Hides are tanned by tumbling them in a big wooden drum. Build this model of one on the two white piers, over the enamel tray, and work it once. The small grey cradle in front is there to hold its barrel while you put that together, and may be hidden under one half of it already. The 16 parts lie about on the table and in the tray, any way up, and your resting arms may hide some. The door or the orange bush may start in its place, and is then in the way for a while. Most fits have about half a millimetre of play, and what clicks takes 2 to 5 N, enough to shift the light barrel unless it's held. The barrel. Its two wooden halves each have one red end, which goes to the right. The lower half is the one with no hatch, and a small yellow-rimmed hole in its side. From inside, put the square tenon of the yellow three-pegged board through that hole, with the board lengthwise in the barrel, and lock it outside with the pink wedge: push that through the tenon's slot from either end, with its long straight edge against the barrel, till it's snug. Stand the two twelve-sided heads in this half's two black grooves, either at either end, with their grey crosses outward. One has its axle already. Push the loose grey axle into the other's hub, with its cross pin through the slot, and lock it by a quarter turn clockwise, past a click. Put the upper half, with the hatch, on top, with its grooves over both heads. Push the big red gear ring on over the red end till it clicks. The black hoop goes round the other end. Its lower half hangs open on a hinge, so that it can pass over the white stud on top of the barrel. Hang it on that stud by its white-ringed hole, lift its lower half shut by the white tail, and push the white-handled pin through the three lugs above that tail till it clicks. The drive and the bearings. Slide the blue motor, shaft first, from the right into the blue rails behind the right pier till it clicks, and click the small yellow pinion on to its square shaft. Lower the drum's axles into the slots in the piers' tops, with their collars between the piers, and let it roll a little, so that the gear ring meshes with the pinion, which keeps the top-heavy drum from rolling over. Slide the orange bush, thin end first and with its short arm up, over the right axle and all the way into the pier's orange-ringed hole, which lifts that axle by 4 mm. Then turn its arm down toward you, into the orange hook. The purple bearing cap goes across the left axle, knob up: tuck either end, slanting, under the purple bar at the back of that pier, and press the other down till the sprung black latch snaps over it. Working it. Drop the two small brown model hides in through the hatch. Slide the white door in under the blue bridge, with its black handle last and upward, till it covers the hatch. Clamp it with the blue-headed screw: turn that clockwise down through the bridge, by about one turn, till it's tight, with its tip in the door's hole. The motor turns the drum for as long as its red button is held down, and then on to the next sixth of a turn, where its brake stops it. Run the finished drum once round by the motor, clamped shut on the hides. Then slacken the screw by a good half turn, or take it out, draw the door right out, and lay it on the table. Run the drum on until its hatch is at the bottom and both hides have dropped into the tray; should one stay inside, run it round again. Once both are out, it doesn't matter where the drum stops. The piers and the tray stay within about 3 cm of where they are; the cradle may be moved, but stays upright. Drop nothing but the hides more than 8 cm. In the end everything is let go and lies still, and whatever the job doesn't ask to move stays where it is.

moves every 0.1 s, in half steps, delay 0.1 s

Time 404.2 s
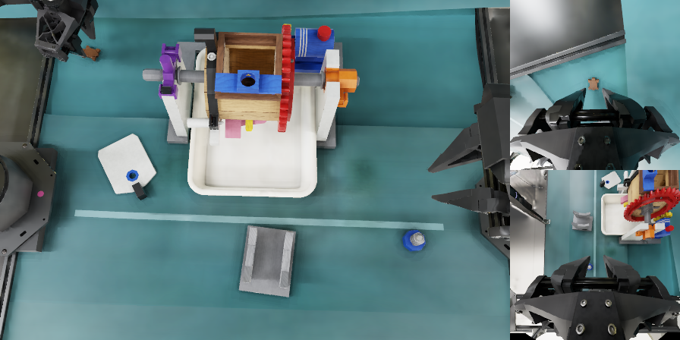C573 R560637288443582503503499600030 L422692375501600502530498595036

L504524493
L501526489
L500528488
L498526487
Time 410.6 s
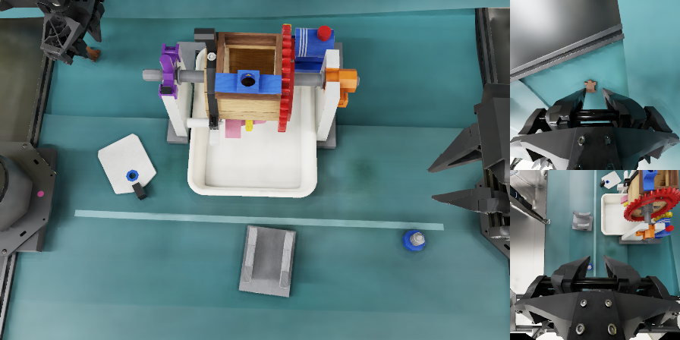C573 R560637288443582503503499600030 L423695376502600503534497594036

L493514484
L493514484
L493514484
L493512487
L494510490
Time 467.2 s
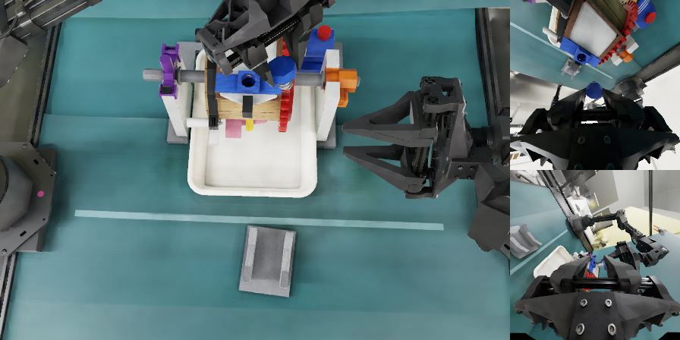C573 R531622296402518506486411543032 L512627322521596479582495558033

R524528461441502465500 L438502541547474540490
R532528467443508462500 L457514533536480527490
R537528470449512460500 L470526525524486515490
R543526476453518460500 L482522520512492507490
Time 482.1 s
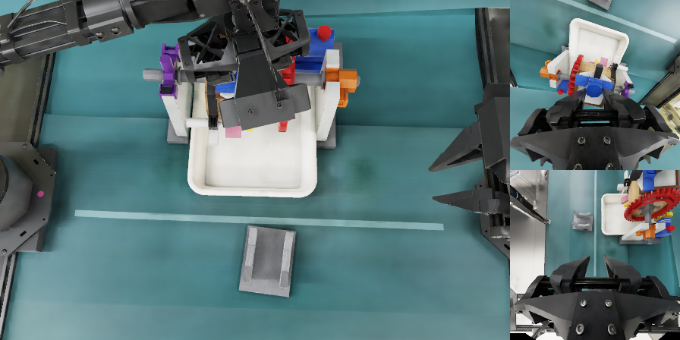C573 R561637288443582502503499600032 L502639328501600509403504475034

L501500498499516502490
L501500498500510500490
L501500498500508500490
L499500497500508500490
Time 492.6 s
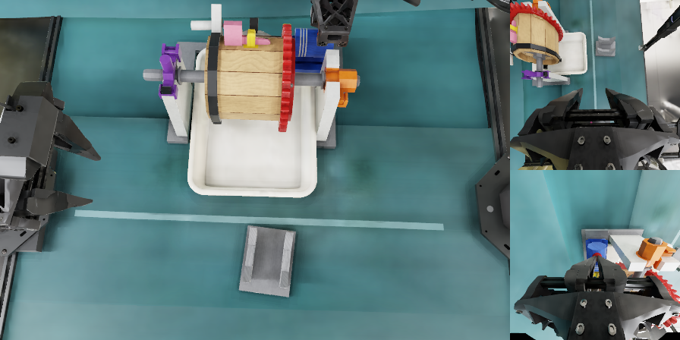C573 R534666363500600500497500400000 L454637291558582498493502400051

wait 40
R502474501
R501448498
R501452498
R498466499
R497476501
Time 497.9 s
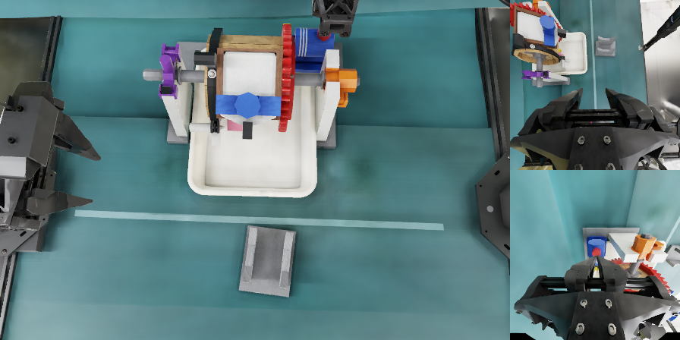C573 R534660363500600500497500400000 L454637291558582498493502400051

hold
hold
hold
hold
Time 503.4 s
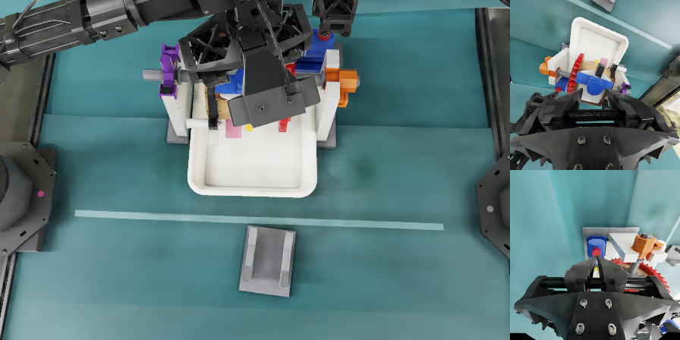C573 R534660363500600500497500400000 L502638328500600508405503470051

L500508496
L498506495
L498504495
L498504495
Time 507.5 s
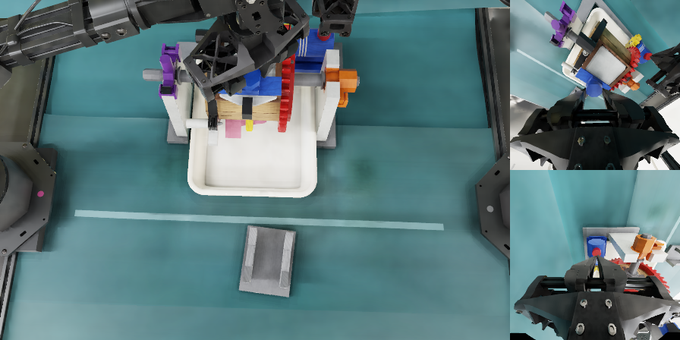C573 R534660363500600500497500400000 L503638326500600508576495565033

L496496507503386490490
L493498508503428495490
L494498506501472498490
L494500506
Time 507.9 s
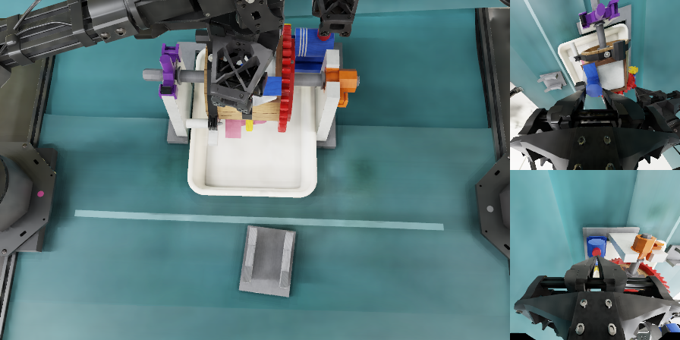C573 R534660363500600500497500400000 L503638327500600509528492596033

L494498506
L494498506
L494498506
L494500506
L495500504
L495500504
L495500504
L496498503
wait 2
L497500501500500500518
L497500501500500500518
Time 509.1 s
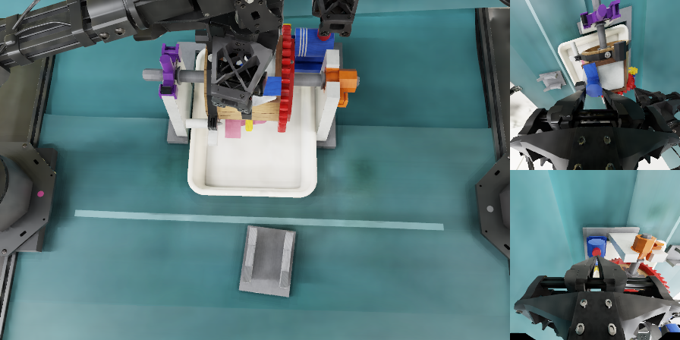C573 R534660363500600500497500400000 L503638327500600509527492596035

L499498502500500500513
L504498502
L504496502
L504496502
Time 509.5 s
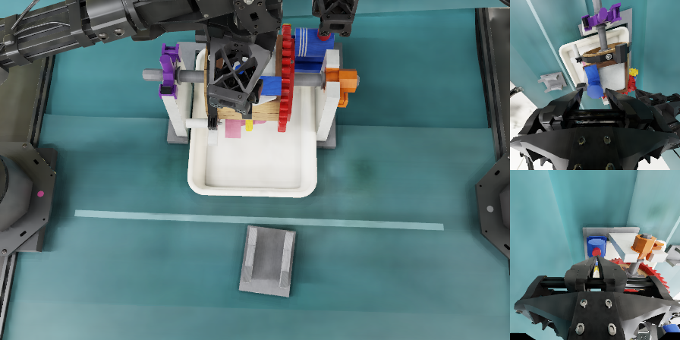C573 R534660363500600500497500400000 L502638326499600508527492596050

L504498502
L504470500
L504442497501502498500
L503450490501526503500
L504472484501550507500
L506492481501562507500
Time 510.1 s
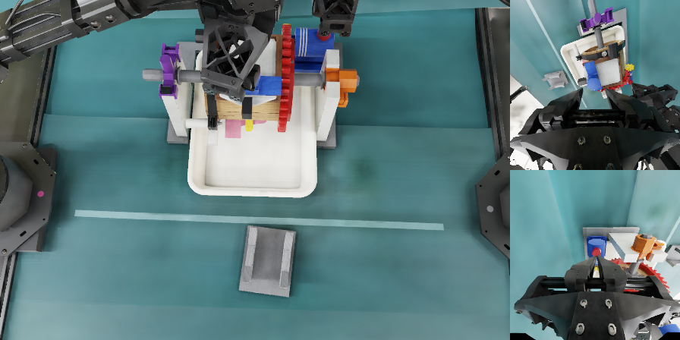C573 R534660363500600500497500400000 L502629326501600509535492593050

L506500476501564507500
L506506476501564507480
L505506475501566507480
L504506477501566507488
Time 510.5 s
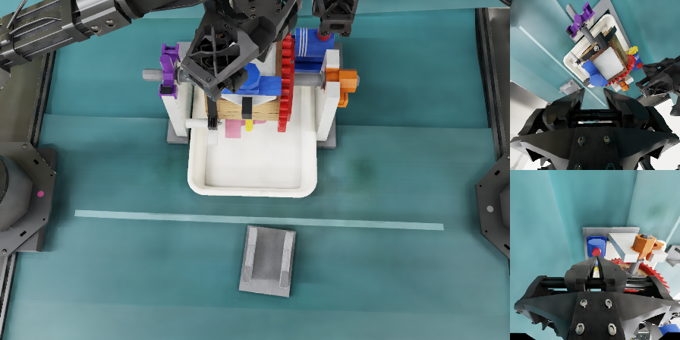C573 R534660363500600500497500400000 L502628324501600509569493572037

L502506476501564507500
L502506476501564507500
L497506476501566507500
L496506477501566507500
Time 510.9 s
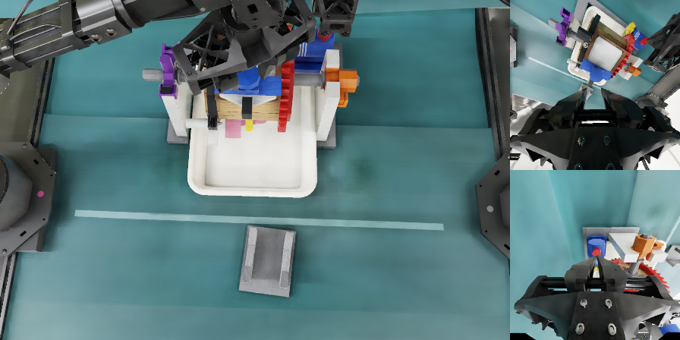C573 R534660363500600500497500400000 L502629321500600508592496539031

L496506477501564507500
L497522480502554505500
L497540485500544504500
L499534490501526503500
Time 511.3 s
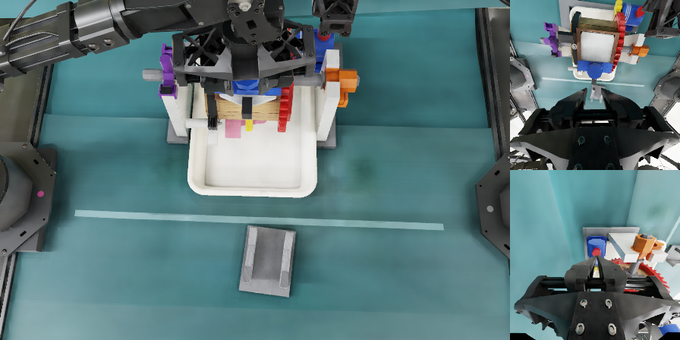C573 R534660363500600500497500400000 L502631318500600508600500503031

L497518494501512503500
L498504495
L498500495
L498500495
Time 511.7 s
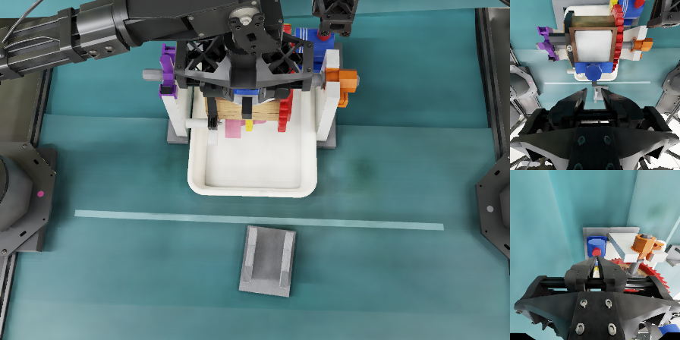C573 R534660363500600500497500400000 L502634318500600508600500496031

L498500495
L499500493
L497502496
hold
hold
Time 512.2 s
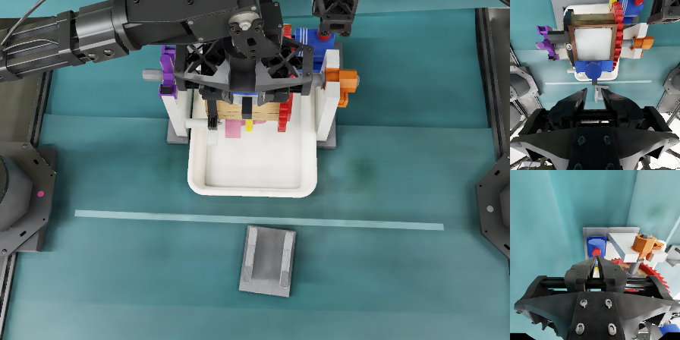C573 R534660363500600500497500400000 L502634317500600509600501495031

hold
hold
L502518501
L503532504
L503538504
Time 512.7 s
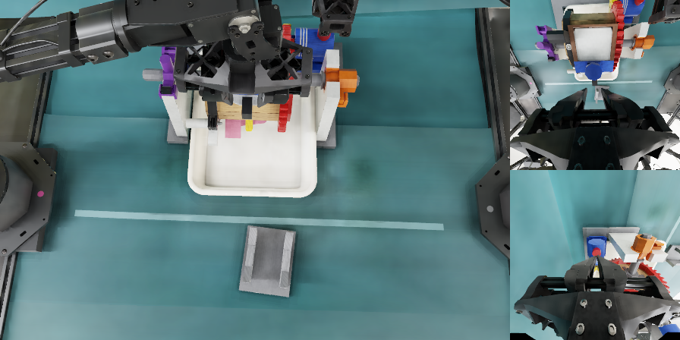C573 R534660363500600500497500400000 L502636317500600509600501495031

L502532505
L502520505
L500518504
L500516504
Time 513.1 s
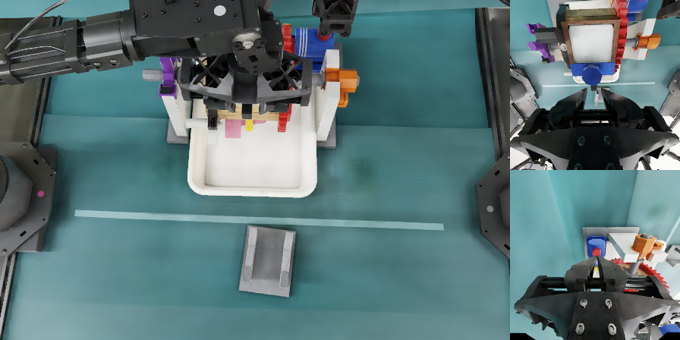C573 R534660363500600500497500400000 L502641317500600509600501494031

L498518504
L500516504
L500516504
L500516504
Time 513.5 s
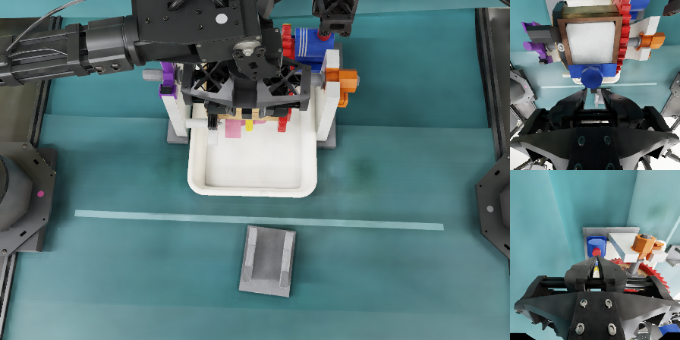C573 R534660363500600500497500400000 L502644317500600509600501494031

L500510504
L499504506
L499500506
L499500506
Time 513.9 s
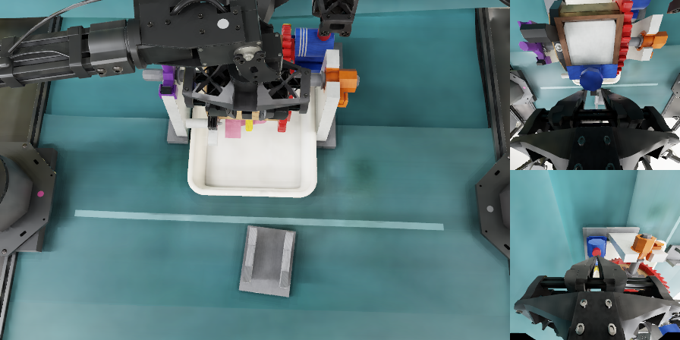C573 R534660363500600500497500400000 L502645317500600509600501493031

L499500506
L500500504
L499500506
L499500506
L500500504499498502480
L499500502500498500480
L501500498500500500489
hold
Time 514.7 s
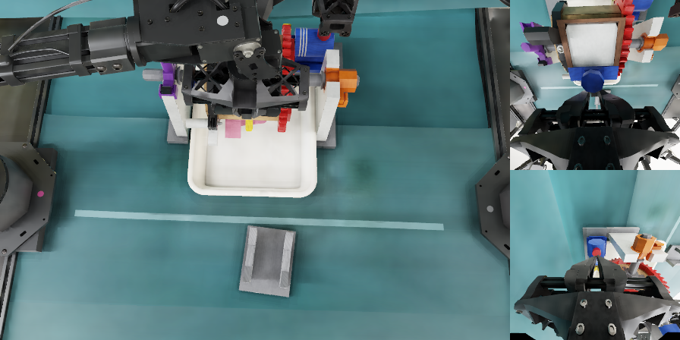C573 R534660363500600500497500400000 L502645318499600509600501494014

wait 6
L501500494
L501502487498502499500
L499502486
L499502481
L497502476
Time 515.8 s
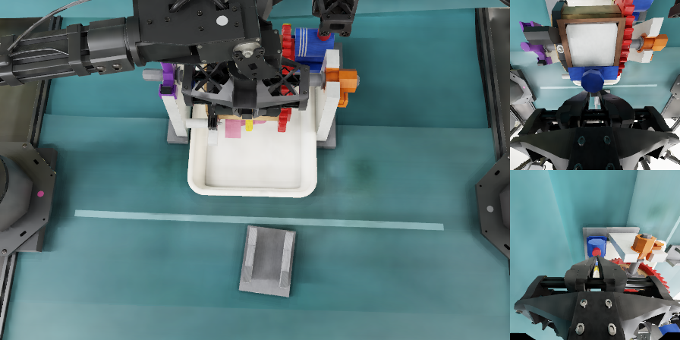C573 R534660363500600500497500400000 L502645318500600509600501495014

L498502474
L498502471
L498502471
L497502473
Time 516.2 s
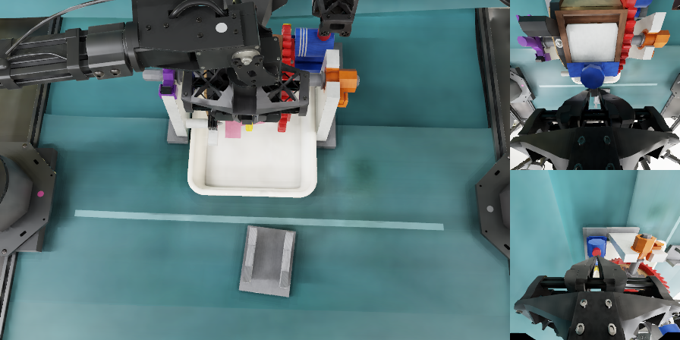C573 R534660363500600500497500400000 L502646315500600508600501495014

L498502474
L497502473
L497500476
L496502475
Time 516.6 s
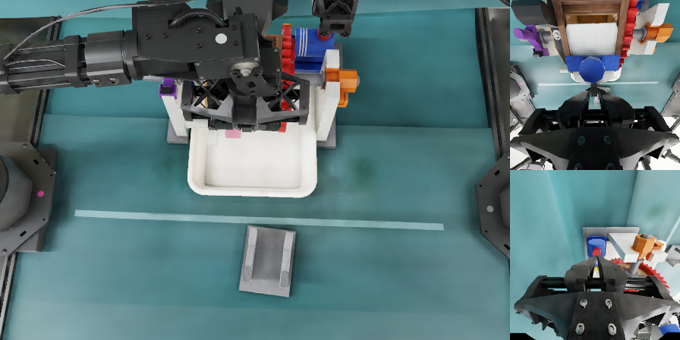C573 R534660363500600500497500400000 L502646313500600508600501495014

L497502473
L497502476
L497502476
L497502476
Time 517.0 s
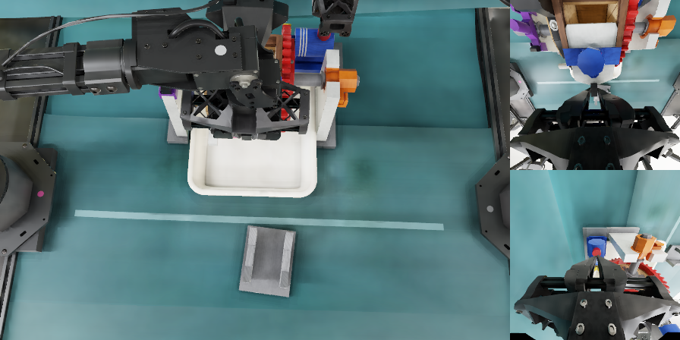C573 R534660363500600500497500400000 L502646310500600508600501495014

L497502473
L496502470
L496502470
L496502475
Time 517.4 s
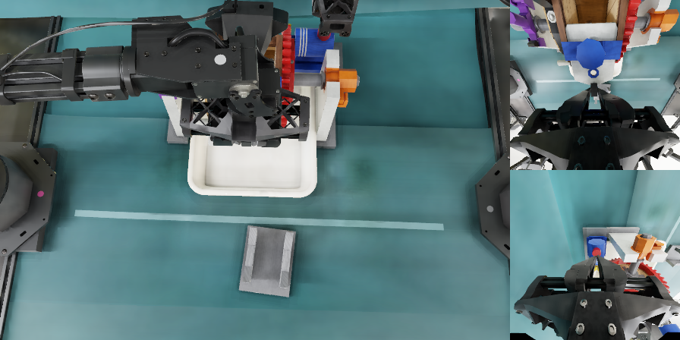C573 R534660363500600500497500400000 L502646307500600508600501495014

L496502477
L496500477
L495500479
L495500477
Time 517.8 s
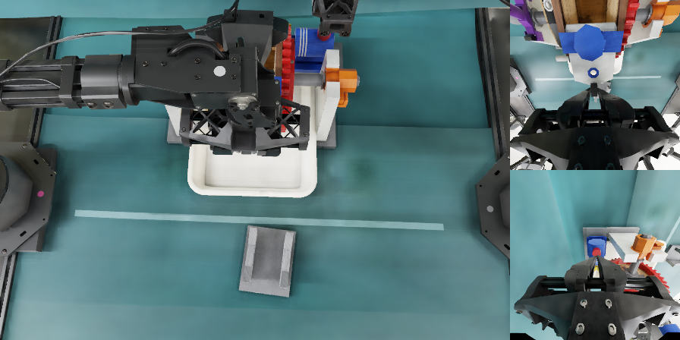C573 R534660363500600500497500400000 L502647305500600508600501495014

L495502477
L496502477
L495502484
L497502489
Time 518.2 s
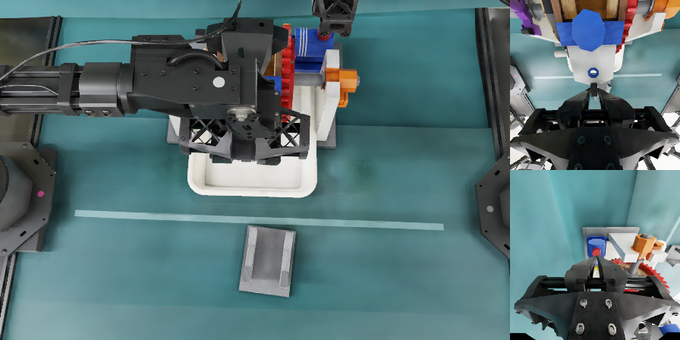C573 R534660363500600500497500400000 L502647302500600508600500495014

L496500491
L497500494
L497500494
L495500493
L497500494
L497502496
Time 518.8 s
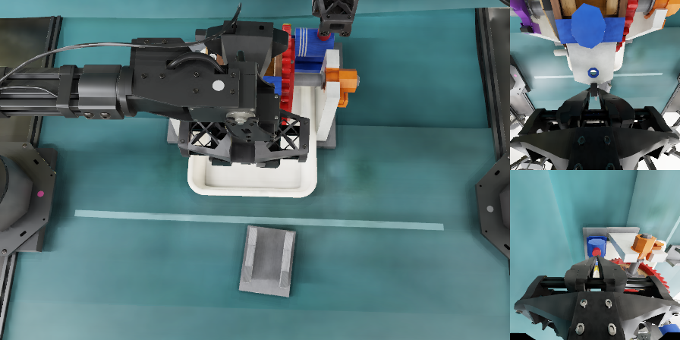C573 R534660363500600500497500400000 L501647301500600508600501494014

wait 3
L500500496499500502500
L501500489499502502500
L502498485
L504498484
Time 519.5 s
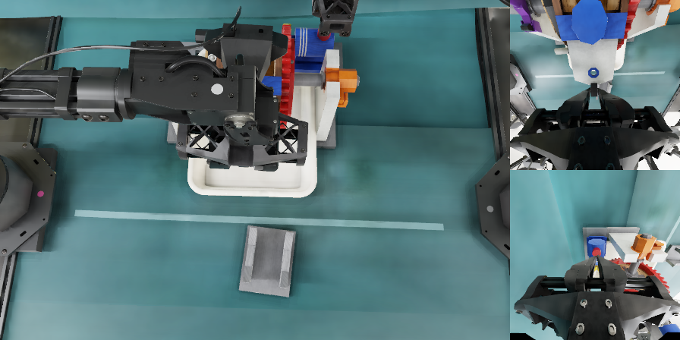C573 R534660363500600500497500400000 L501647300499600508600502493014

L505500482
L506500485
L505500482
L505500482
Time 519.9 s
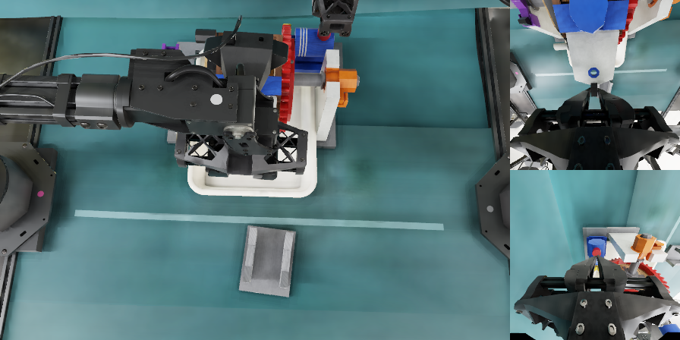C573 R534660363500600500497500400000 L500647298499600508600502493014

L506500485
L504500484
L504502484
L504502484
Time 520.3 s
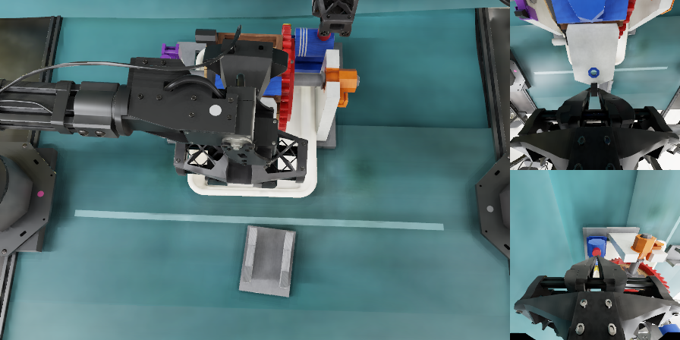C573 R534660363500600500497500400000 L500647295499600508600502493014

L504502484
L504502484
L505502487
L505502491
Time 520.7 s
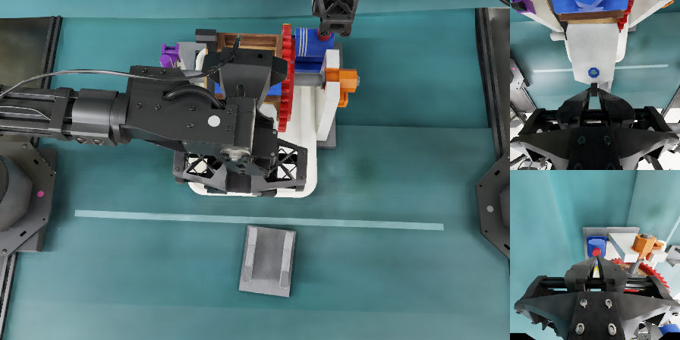C573 R534660363500600500497500400000 L500647292499600508600502493014

L505502496
L505502498
L505502498
L505502498
L505504498
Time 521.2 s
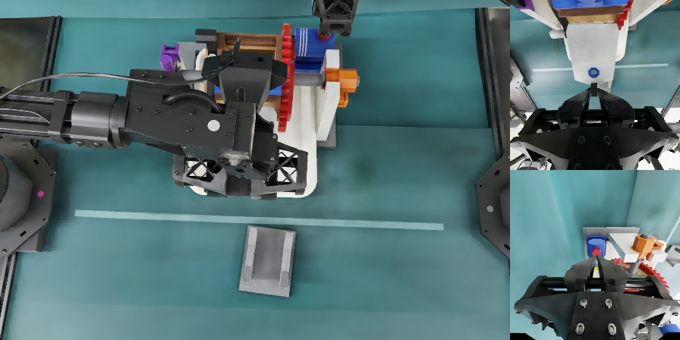C573 R534660363500600500497500400000 L500647292499600508600501493014

L503502499
hold
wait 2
L495514479498498499500
L492528457498496499500
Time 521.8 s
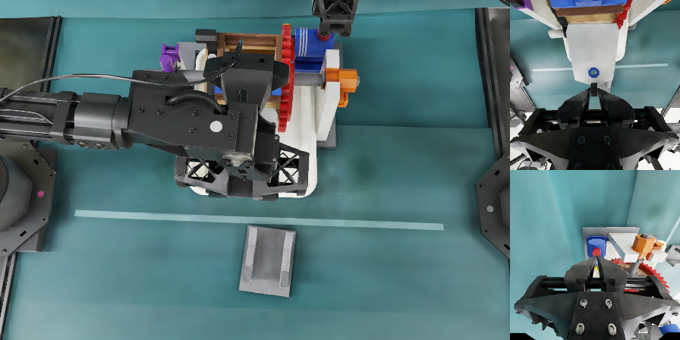C573 R534660363500600500497500400000 L501647291499600507600501493014

L474566431496490498500
L457592417496486498500
L439604416495482497500
L427604421494480499500
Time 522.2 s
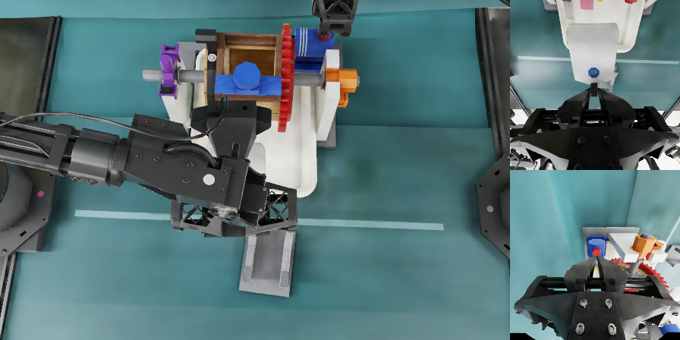C573 R534660363500600500497500400000 L497659280500600506600500502014

L417602431494478499500
L408600440494478499500
L398598448496476500500
L393596457495476502500
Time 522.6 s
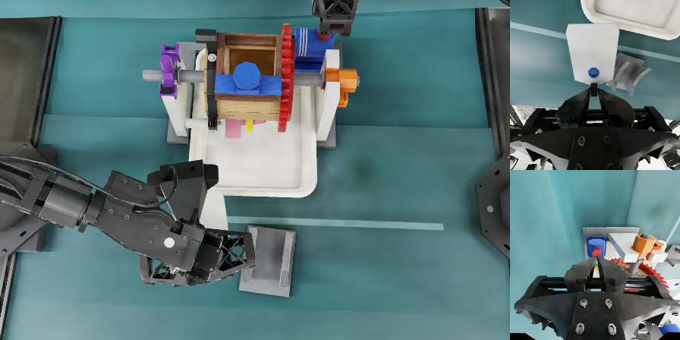C573 R534660363500600500497500400000 L484677267501600502599498517014

L413586475496484503500
L436576488497490501500
L462560499499494502500
L477552505
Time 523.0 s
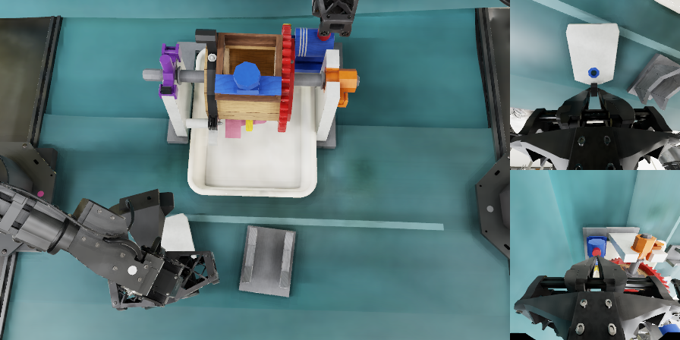C573 R534660363500600500497500400000 L472690261503600500596498527014

L482538508
L483524506502500505500
L483516506502500505500
L483514506502500505500
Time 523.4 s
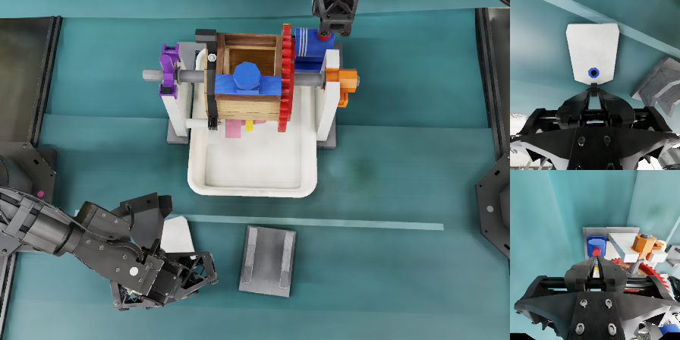C573 R534660363500600500497500400000 L472694261503600499596497527014

L483514506502500505500
L482514508503500506500
L488508505
L491506504
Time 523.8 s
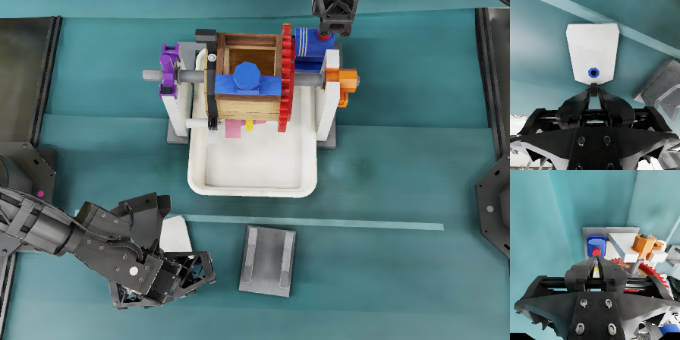C573 R534660363500600500497500400000 L470695262502600500596498527014

L495502502
L496502503
hold
hold
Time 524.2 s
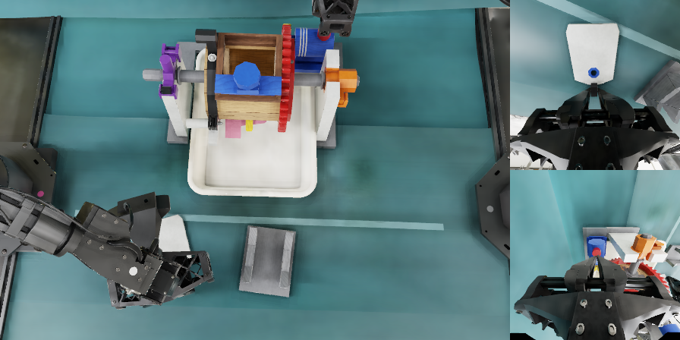C573 R534660363500600500497500400000 L469696262501600500596499527014

L500500500499498502516
L500500500500500500516
L500500500498500499510
hold
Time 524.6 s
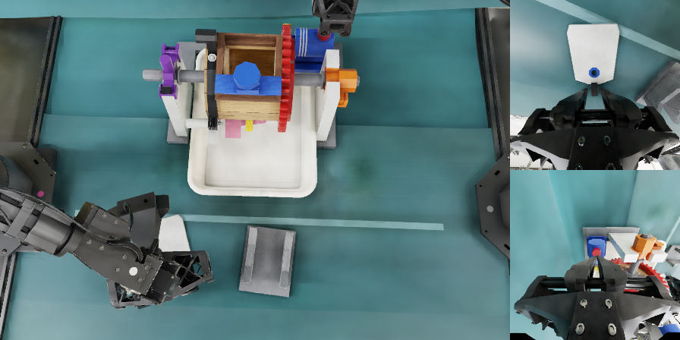C573 R534660363500600500497500400000 L469696262500600500596499527028

hold
hold
hold
L503482499
L502470501
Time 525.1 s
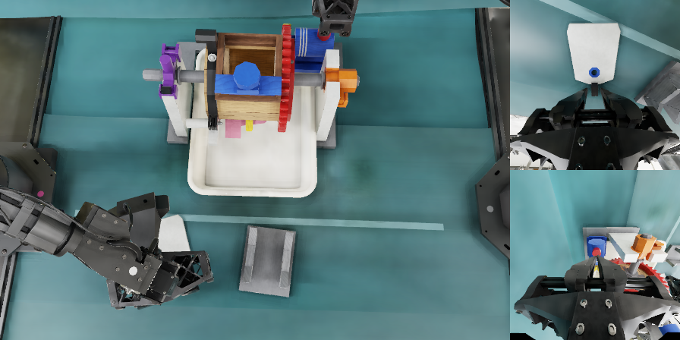C573 R534660363500600500497500400000 L469696262501600500596499528029

L502458505504506500500
L504452509508512502500
L507464520514522503500
L510478528519528503500
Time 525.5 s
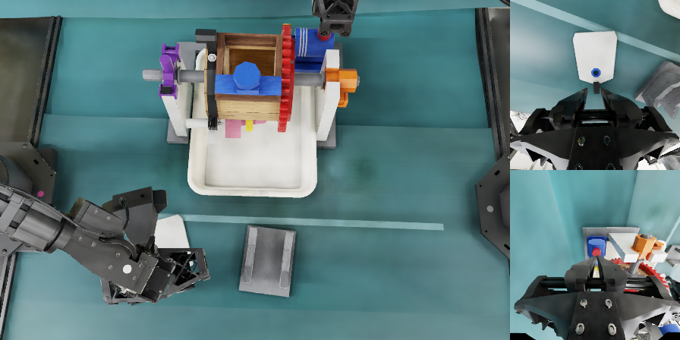C573 R534660363500600500497500400000 L467691264498600504597501523029

L510488535525534505500
L510494540528538507500
L511498547533544511500
L515498552535548515500
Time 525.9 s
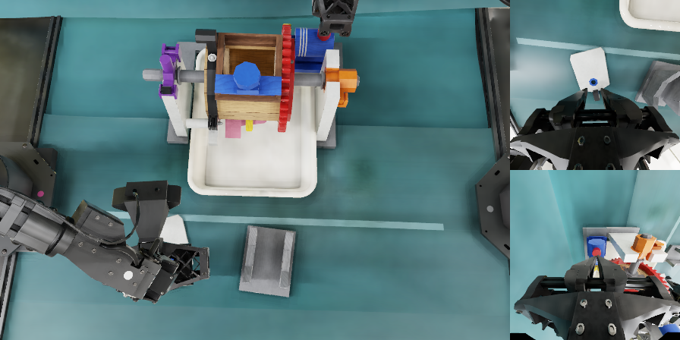C573 R534660363500600500497500400000 L468690271495598519600504503029

L517492555539548517500
L521488557540548518500
L525482557542548519500
L528478557542546519500
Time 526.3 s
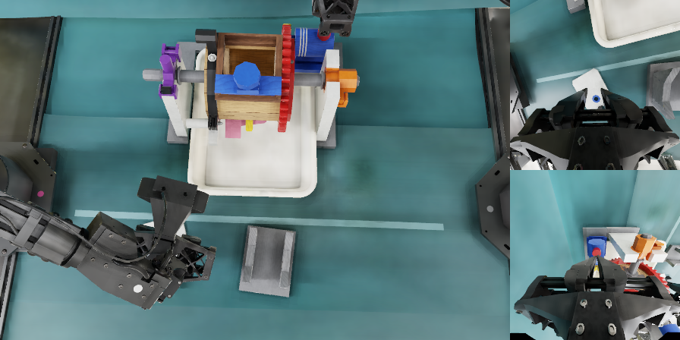C573 R534660363500600500497500400000 L469689282493590543595518476029

L533472552545546518500
L535468552546544521500
L540460547547542522500
L542456544547540522500
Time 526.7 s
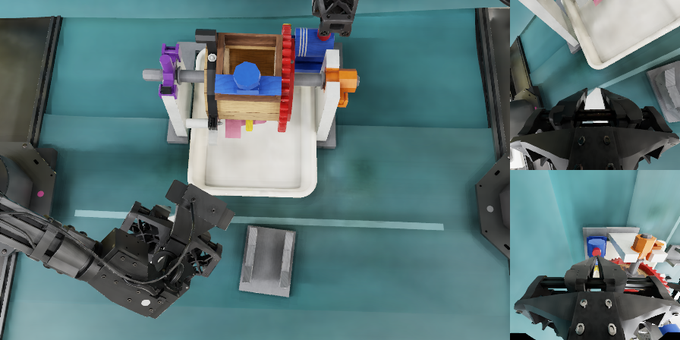C573 R534660363500600500497500400000 L473685292497575566582540459029

L547450540548540520500
L548446533550538521500
L552440526551536519500
L553438520553534520500
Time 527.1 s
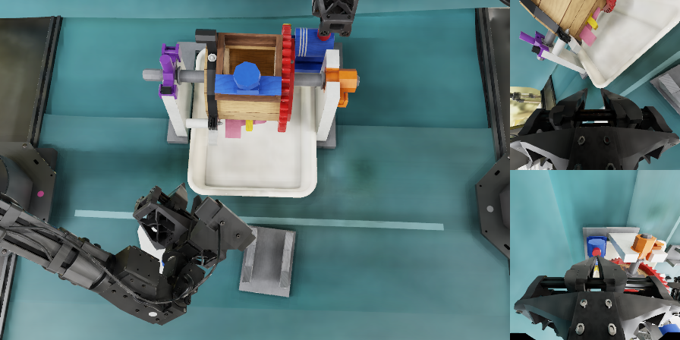C573 R534660363500600500497500400000 L479678299505553585563564456029

L555434512556532519500
L554430505556530519500
L538450498536518509500
L523470495516508500500
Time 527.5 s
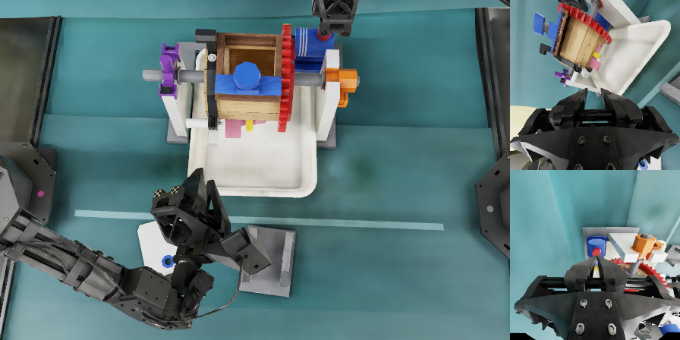C573 R534660363500600500497500400000 L486669302515526595544584470029

L515484494505504496500
L511488497
L510490494
L509490496
